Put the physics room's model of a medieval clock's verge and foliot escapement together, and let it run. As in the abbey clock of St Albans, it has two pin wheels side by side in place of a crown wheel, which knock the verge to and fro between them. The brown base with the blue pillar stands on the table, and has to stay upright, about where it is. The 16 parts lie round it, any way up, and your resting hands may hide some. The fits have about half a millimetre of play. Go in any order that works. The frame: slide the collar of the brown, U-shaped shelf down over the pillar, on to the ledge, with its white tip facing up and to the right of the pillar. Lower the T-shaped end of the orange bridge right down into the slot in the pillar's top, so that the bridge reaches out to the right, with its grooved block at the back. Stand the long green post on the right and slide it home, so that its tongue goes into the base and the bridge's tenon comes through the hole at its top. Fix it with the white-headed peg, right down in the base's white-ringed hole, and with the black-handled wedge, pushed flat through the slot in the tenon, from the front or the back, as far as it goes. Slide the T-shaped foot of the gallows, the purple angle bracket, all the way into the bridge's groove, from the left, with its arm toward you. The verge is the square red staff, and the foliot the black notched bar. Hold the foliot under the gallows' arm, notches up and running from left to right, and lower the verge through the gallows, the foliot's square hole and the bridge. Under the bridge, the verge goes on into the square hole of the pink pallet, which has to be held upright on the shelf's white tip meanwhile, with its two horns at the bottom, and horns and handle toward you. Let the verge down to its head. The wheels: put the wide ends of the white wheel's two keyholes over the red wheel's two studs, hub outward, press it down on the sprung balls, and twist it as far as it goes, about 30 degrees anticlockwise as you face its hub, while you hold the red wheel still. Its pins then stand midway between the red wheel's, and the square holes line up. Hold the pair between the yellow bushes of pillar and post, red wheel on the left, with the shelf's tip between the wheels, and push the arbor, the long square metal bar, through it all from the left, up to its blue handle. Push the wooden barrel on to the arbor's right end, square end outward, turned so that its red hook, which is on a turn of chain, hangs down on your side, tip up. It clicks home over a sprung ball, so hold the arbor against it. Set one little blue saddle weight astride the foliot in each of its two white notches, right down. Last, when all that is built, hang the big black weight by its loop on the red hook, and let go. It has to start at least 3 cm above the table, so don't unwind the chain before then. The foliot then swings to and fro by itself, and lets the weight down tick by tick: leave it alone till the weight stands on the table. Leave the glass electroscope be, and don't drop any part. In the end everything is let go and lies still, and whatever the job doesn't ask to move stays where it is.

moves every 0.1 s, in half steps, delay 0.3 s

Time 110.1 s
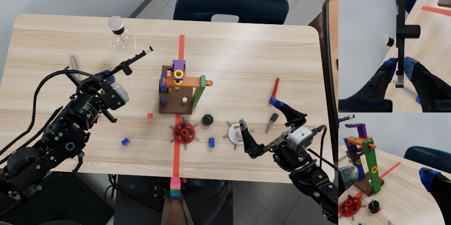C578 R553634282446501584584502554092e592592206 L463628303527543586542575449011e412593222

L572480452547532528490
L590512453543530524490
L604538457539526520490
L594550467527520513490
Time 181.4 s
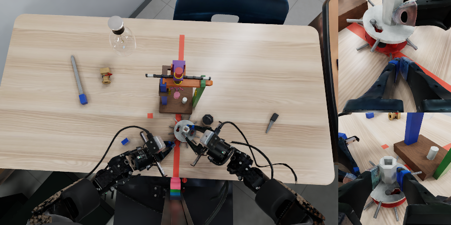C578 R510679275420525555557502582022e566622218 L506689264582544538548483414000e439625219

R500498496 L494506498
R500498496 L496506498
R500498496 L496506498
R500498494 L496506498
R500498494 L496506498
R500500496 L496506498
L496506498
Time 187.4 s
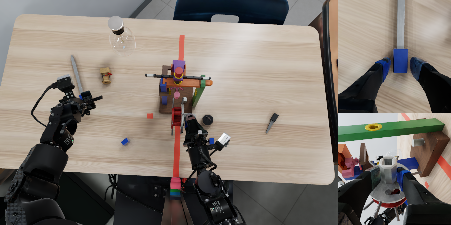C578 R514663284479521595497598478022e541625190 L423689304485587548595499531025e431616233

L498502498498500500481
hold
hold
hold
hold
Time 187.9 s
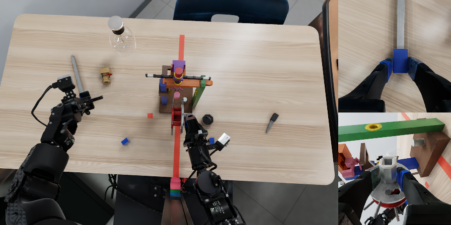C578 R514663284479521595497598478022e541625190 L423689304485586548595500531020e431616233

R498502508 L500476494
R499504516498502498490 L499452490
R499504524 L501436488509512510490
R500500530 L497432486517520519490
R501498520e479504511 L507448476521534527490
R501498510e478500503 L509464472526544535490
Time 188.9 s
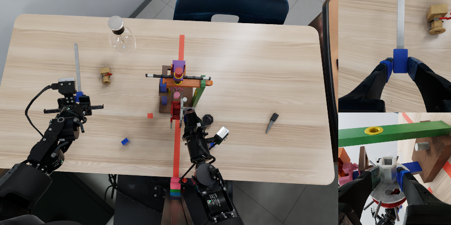C578 R513663289480521596497598478022e537626193 L426674301483573567598516507020e421610222

L515484479528548539490
L515484485528548539490
L512484493528546539490
L514482503528546539490e504506494
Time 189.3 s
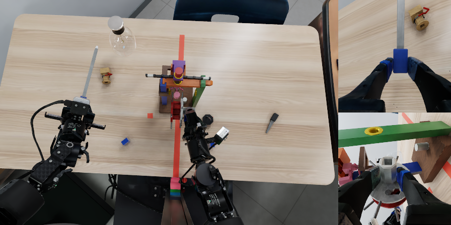C578 R513663289480521596497597478022e537626193 L430670297493552585588544480020e418606216

L515480511530546538490e508512500
L517480517530546535490
L519484521530546536490
Re490498499 L520476533532546536490
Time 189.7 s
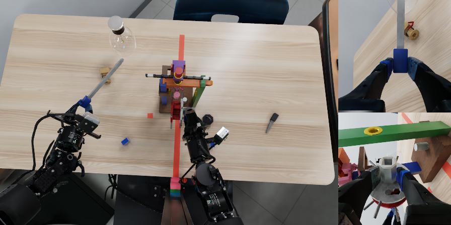C578 R513664289480521596498597478022e537626193 L434666296513534593560572465020e418606216

Re490498499 L520474537532546536490
L520472539534546536490
L518474537530538529490e524520537
L520476535525530523490e524518535
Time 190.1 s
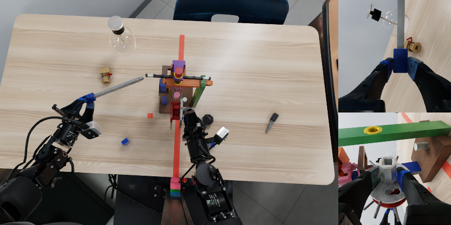C578 R513664289480522596498597478022e537626193 L439664299538523590526590466020e420609220

L523480525517514511490
L531486516510506505490
L522490507506504502490
L512492503
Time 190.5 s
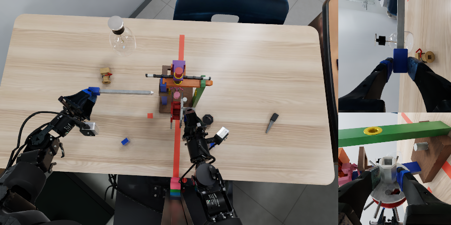C578 R513664289480522596498597477022e536626193 L443661304557518580498598479020e424612226

L502492506
L502492506
L502492504
L502494504
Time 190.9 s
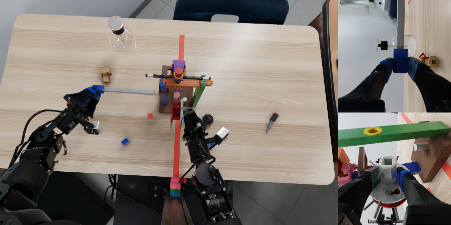C578 R513664289480522596498597477022e536626193 L446660304558518579497598480020e424612227

L502494502
L500496502
hold
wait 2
R502502506500498502490 L500500500500498500490
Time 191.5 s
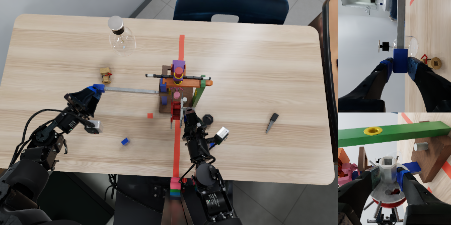C578 R513664289480522596498597478022e536626193 L447660305559517579497598481020e424612227

R503502510 L504500500500496500490
R505502516 L508502498
R503498520 L506504494500498502490
R503496520 L504504494
R501498520 L506504494e505510486
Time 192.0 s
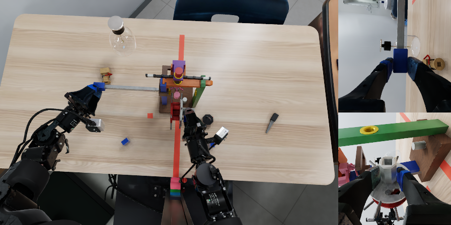C578 R513665289479522595497597477022e536626194 L447659306557515580498598482020e424612227

R501498520 L506504496e507512486
R501498518 L504502500
R499496518 L516506495
R499496520 L516504495
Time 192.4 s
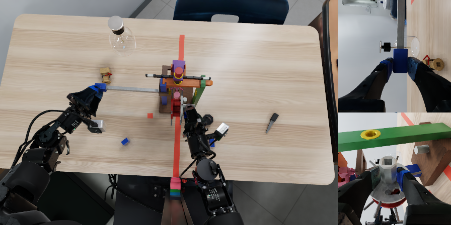C578 R513665292479522595498597477022e536627196 L448659305556516581496598483020e424612225

R499496516 L512504497
R501496516e489502511 L510504497
R499498516e487502513 L512504497
R501496520 L516504497e509512487
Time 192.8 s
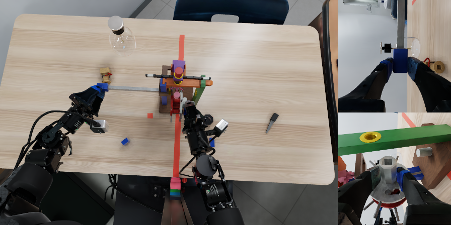C578 R513665295479522595498597477022e536628198 L450659305557516581497599483020e425613224

R501496520 L520504497e511514487
R501496520 L514504497
R501496520 L506504498
R501496514
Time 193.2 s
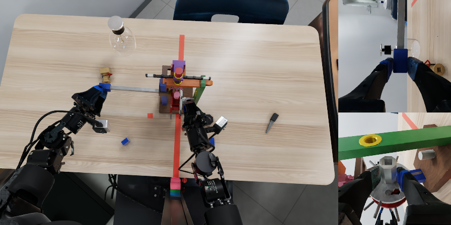C578 R513665297479522595497597477022e534628200 L452659305557516581496599483020e425614223

R500496508
R500496504 L500504498
R500498504 L500504498
hold
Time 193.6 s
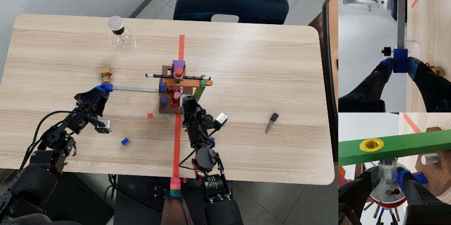C578 R513664299479522595497597477022e534628202 L453659305557516581497599483020e426615223

R500498504
R500496504
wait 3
R502498504
R502498508
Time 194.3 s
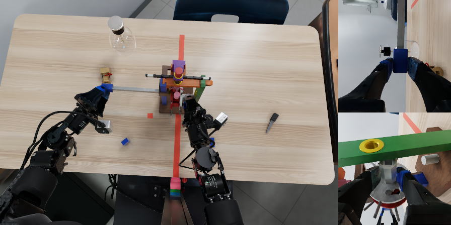C578 R513664300479522595497597477022e534628202 L453659305557516581497598483020e426615222

R503496512
R503494514
R503490510
R500486508
R500482506
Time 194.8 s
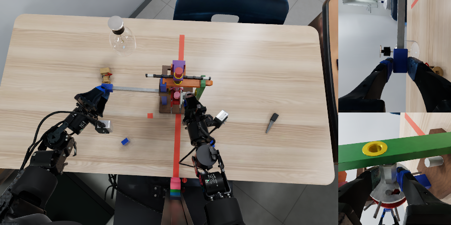C578 R513664301479522595497597477022e534628203 L453659305556516581497598483020e426615222

R500480504
R500486502
R500496498
hold
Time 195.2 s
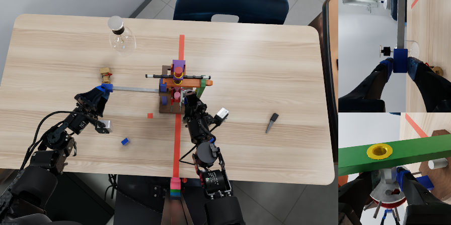C578 R514662303479522595497597476022e534629204 L453659305556516581497598483020e426615222

hold
R496500498 L504500498498498500490
R494502496 L506502496
R492502496502498500490 L508502494498498500490
R492502496 L508500494496498500490
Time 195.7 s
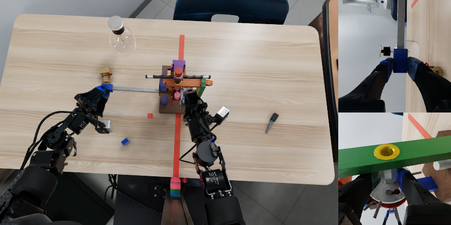C578 R514661303479522595497597477022e534629204 L453659305556516581498598482020e426615222

R494504496 L510500493
R494502496 L506500494498498502490
R496502496 L510500495e505506488
R496502496 L510500497498502500490e507508490
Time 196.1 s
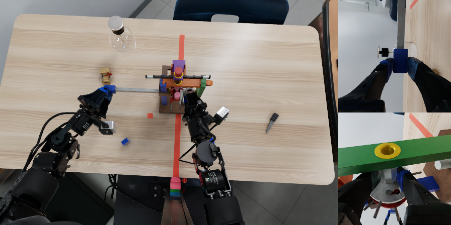C578 R513660303479521596497598478022e534628204 L455660304555518582499598480020e426615221

R494504496 L510502495
R496502498 L512502497
R496500498 L514502495
R496500498 L516502495500504500490
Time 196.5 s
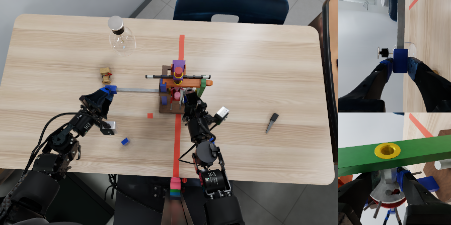C578 R513660303479521596497598478022e534628204 L456660304554519582498598479020e426616219

R496502498 L518502497
L524500497
L528500497
L528502497
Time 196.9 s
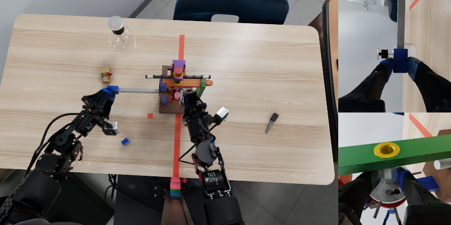C578 R513660303479521596497598478022e534628204 L457660303554519582498598479020e426616219

L518502497
L516502495
L518500497e512510491
L518500495e512510491
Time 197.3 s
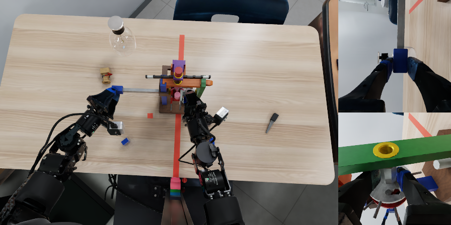C578 R513661303479521596497598478022e534628204 L461660303554518582498598479020e427617219

L520502495
L520502495
L520500497
L512502497
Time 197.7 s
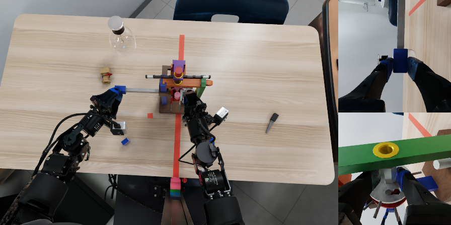C578 R513661303479521596497598478022e534628204 L463660303554519582498598479020e429618218

L508500496
L506500496
L506500498
L506500498
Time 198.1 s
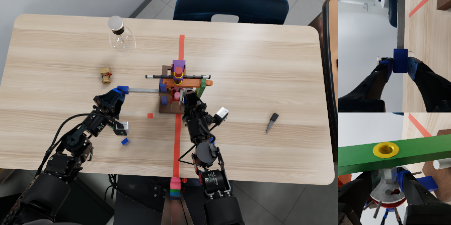C578 R513661303479521596497598478022e534628204 L465660303554519582498598479020e429618217

L506500498
L504500498
L504500498
L504500498
L504500498
L504500498
L504500498
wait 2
R500500500500498500516
R502500500500500500516
R494500500500500500513 L504502496
R494502502500502500500 L506502494496502500490
R494502502 L514502495
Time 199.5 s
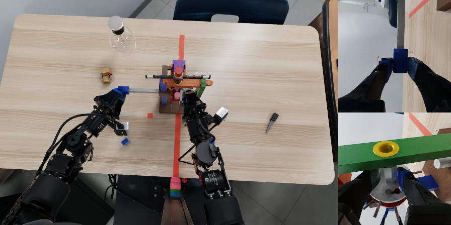C578 R512660303478520595497598478029e534628204 L466660303555519582498598479020e429618217

R496504500 L522502495
R496502500 L530502494
R496502500 L532504494
R494502500 L530504496
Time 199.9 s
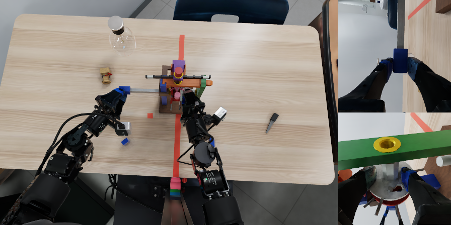C578 R511660303478519596497598480036e533628204 L467659303555520581497598478020e429618217

R494502500 L532504496
R494502500 L532502498
R494502500 L532502498
R494502500 L530502498
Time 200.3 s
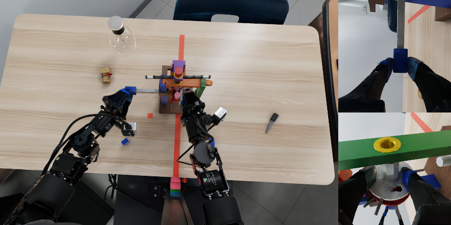C578 R512660303479519596497598480036e533628204 L472659303556520581497598478020e430619217

R496502500 L530500500
R496502500 L532500500
R496502500 L536502498
R496504500 L542502494
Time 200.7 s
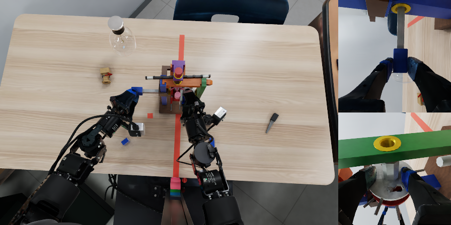C578 R511660303478519596497598480036e533628204 L476659302555520581497597478020e432621217

R496504500 L542502494
R496504500 L536500496
R496504500 L534500496
R496504500 L534500498
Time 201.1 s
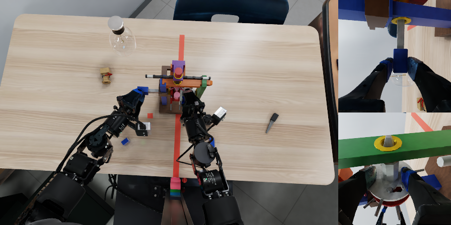C578 R511660303478519596497598480036e533628204 L481660303555520581497597477020e434622218

R496504500 L532500498
R496504500 L524500499
R496504500 L520500499
R496504500 L518500499
